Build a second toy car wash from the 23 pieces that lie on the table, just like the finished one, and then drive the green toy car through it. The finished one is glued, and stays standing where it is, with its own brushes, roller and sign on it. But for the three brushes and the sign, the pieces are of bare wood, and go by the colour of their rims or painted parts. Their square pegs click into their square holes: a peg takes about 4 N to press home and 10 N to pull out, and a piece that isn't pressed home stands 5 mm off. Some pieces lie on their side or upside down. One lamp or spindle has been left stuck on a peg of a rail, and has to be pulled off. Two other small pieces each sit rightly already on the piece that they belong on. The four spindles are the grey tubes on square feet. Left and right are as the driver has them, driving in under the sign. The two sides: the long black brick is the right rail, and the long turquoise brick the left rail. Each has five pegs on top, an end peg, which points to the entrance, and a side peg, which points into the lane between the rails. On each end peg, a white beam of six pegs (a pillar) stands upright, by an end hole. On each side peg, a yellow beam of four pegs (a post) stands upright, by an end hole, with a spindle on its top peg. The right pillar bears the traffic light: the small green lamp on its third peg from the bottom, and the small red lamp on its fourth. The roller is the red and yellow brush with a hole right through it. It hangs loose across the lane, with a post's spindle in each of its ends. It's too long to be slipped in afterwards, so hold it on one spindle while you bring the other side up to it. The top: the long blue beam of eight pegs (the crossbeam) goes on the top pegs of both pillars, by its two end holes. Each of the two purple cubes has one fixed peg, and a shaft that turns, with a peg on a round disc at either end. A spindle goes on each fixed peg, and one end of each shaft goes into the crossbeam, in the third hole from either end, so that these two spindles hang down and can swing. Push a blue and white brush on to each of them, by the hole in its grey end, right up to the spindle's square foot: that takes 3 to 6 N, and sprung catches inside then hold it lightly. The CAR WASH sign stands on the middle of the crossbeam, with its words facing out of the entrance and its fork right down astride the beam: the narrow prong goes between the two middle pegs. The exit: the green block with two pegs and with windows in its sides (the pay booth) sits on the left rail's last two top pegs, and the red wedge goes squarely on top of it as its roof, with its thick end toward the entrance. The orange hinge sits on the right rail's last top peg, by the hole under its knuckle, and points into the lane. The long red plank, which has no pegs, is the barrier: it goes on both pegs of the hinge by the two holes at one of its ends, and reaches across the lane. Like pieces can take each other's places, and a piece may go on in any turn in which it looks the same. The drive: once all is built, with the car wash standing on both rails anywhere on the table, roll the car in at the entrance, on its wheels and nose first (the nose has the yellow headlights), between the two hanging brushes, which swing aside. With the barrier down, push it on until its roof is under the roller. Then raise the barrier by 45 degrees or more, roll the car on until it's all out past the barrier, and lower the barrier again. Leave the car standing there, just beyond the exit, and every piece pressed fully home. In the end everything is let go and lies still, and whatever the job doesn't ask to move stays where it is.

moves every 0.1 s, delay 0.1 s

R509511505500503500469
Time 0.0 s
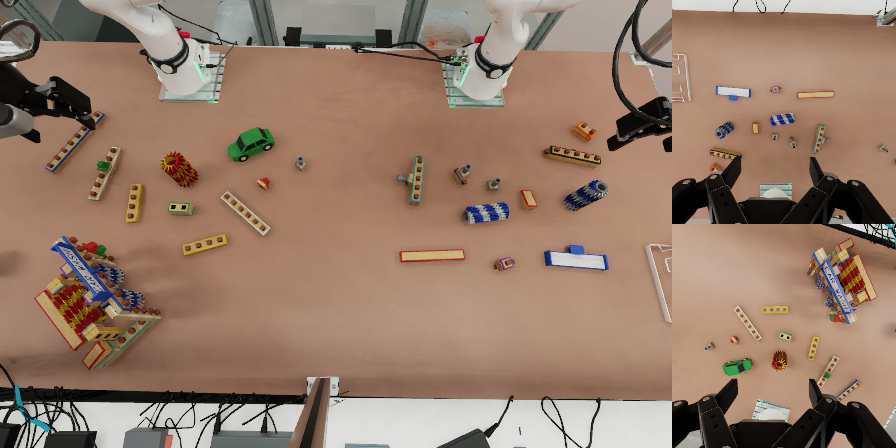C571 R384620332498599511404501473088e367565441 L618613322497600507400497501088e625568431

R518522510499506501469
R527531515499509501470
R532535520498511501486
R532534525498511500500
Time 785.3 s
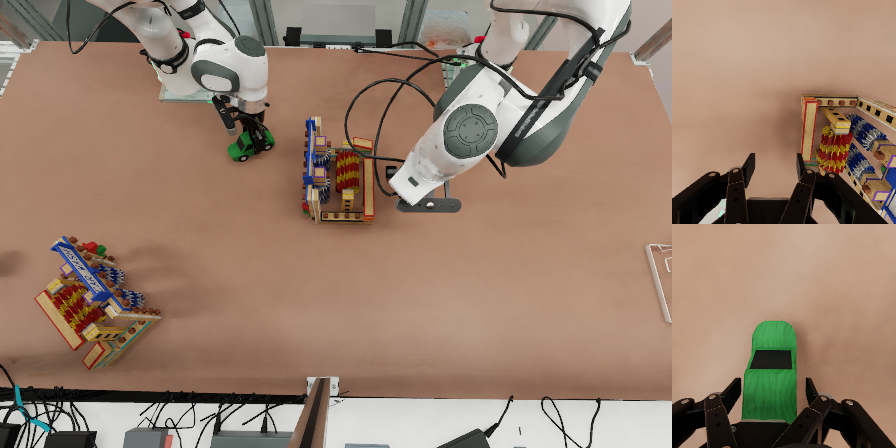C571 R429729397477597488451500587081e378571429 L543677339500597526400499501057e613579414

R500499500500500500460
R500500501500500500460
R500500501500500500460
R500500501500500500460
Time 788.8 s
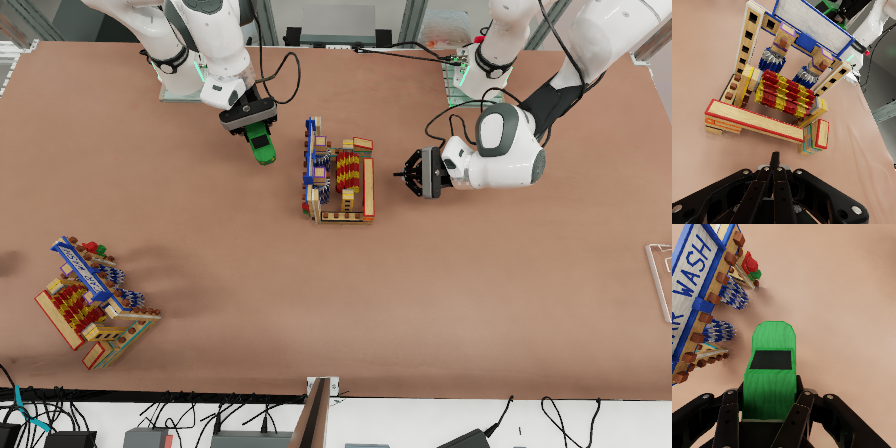C571 R448687376505599491410501456057e376563460 L542707360430565530500458591000e641583409

R516534476503474497490 L498521515484509520500
R513537479502474497490 L498521515483508520500
R510539481501474498490 L497520515483507520500
R509539482501474498490 L497519516483506520500
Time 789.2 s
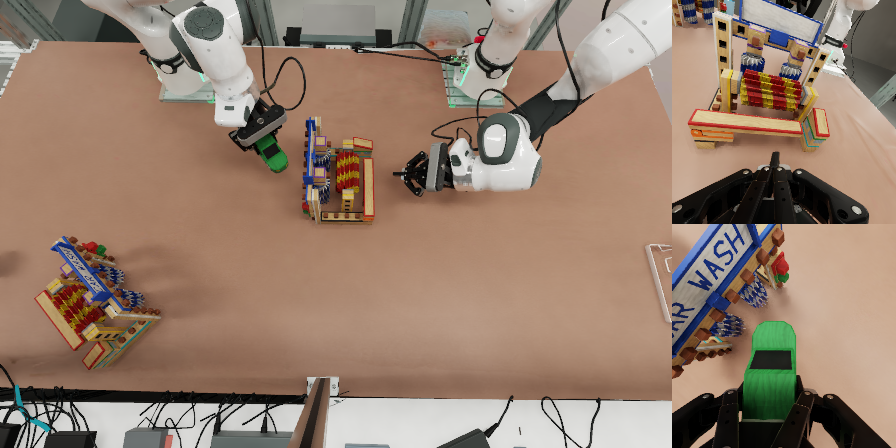C571 R451695372511599494425504434057e377565449 L543713363422555529517476595000e652593404

R509539482500474498490 L496517516483506520500
R508539482500474497490 L496516516482505519500
R507539482500474497490 L496510513487503514500
R506540482500474497490 L496505510491501508500
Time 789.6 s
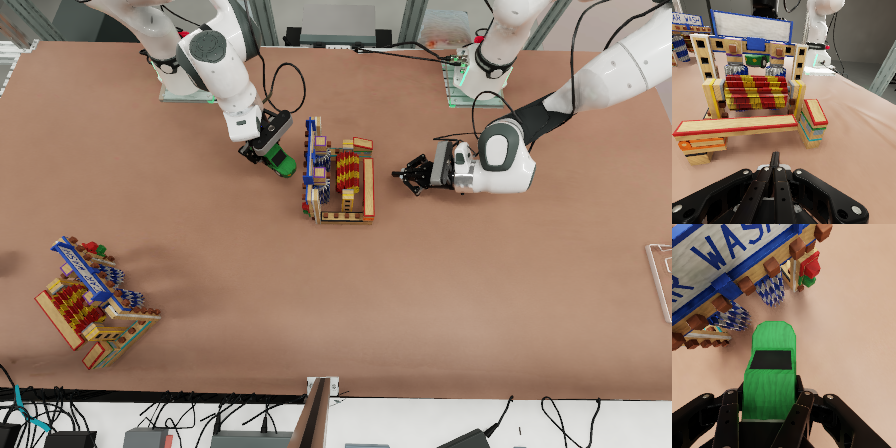C571 R453703370516599495446504416057e378567440 L542718366414543526526495596000e663604400

R506540483499474496490 L498501508495501503500
R507541484499474496490 L499499507496501499500
R508541485499474496490 L500499506497501497500
R510541485499474495490 L501499506497501497500
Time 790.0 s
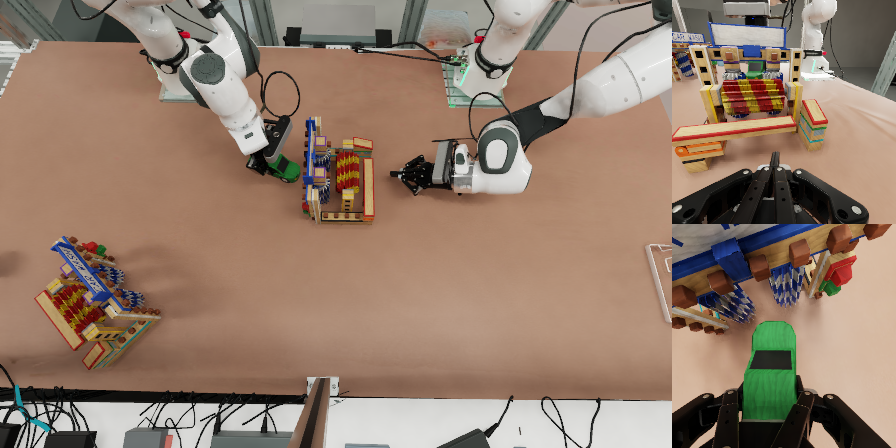C571 R454712367519598496471502404057e378571429 L541719366412540525526499596000e667610399

R511540486499475495490 L502500507498501497500
R510537488499478495490e497528453 L504501508
R509533490500482495490e498526460 L504501506
R507529492500489497490 L504501503
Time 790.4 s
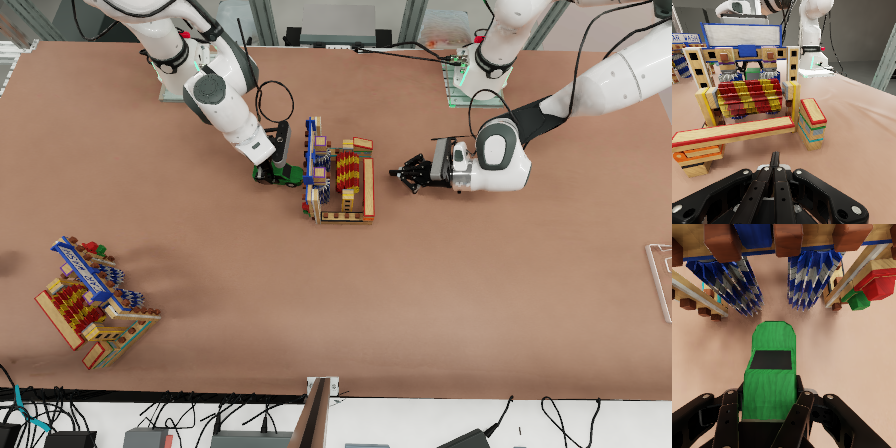C571 R455720365524597498494499400057e378576420 L541719368412542525527501596000e668610400

R505526493501495498490 L502500501
R505524495
R505523497
R504521497
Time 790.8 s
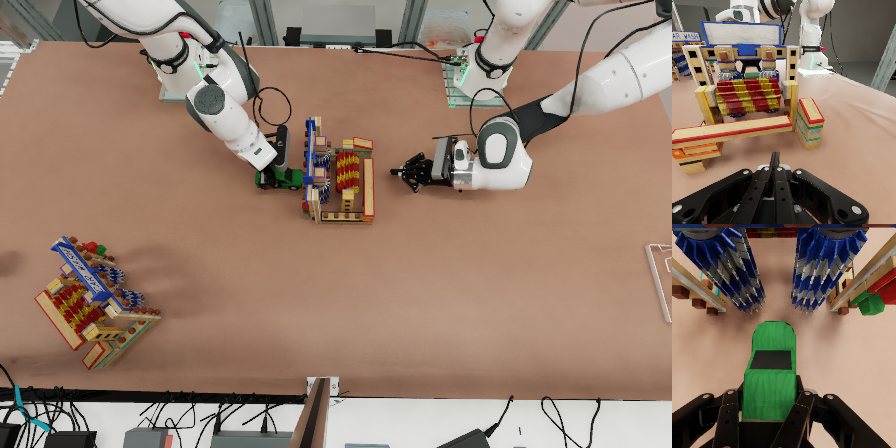C571 R456724364526597498498498400057e378579416 L541719368412542524527500596000e668609400

R504520497
R503519496
R503520496
R503520496
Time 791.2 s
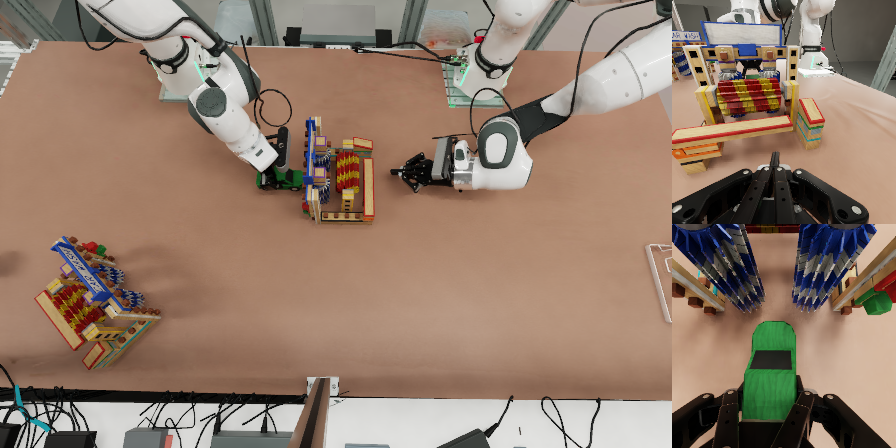C571 R456726364526597498498498400057e379580415 L542718368413542524527500596000e668609400

R503519497
R503517497
R503516498
R502515497
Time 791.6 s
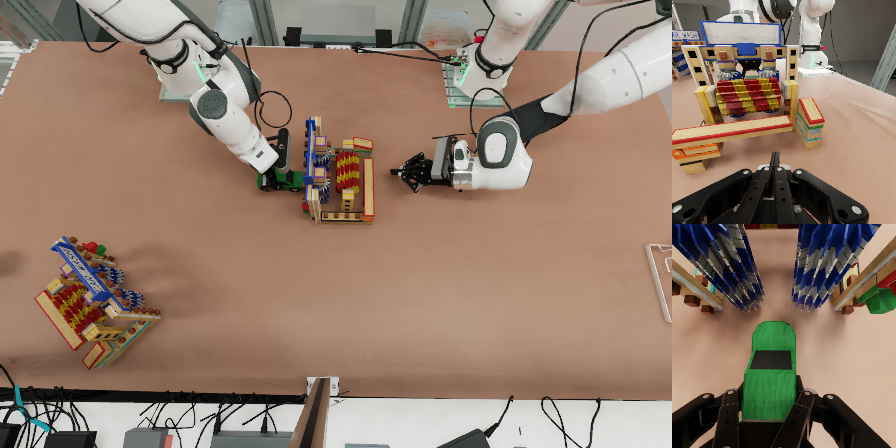C571 R456727364526597498498499400057e379581414 L541718368413543525527500596000e668609400

R502514497
R502513498
R502510499
R502506500
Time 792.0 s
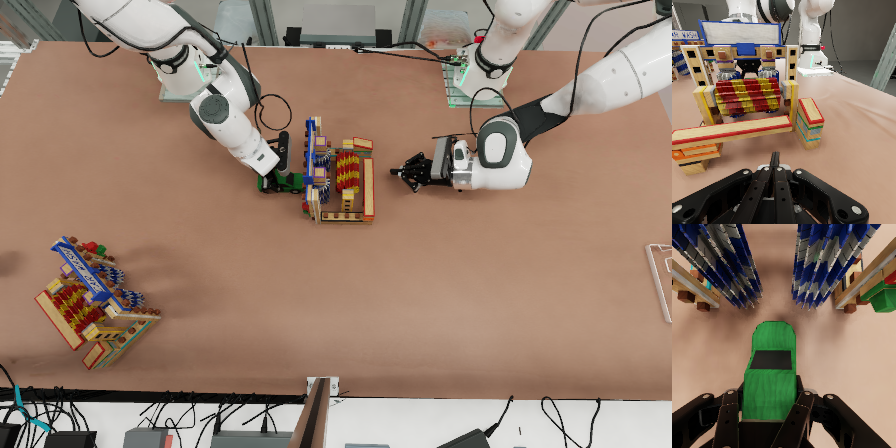C571 R457729363526597499499499400057e380582412 L541718368413543525527500596000e668609400

R499505501
R497505501
R497505501
R497505501501500501526
